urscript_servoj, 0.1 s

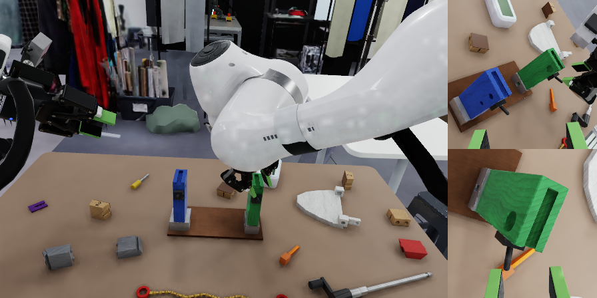R joints 41 2 4 -114 -28 111 32, 460 -92 179, 27 -34 -90, 40 -81 43, 38. L joints -29 -43 20 -152 -54 140 41, 437 229 321, 40 -78 -48, -43 -62 66, 60. Camera -115 16 593, 87 -3 -49, -1 -100 6
servoj([0.7170, 0.0352, 0.0632, -1.9959, -0.4856, 1.9430, 0.5542]) # right
rq_move(144) # right
servoj([-0.5096, -0.7560, 0.3470, -2.6447, -0.9508, 2.4428, 0.7114]) # left
rq_move(79) # left

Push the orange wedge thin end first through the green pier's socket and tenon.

servoj([0.7291, 0.0111, 0.0725, -2.0529, -0.5215, 1.9676, 0.7675]) # right
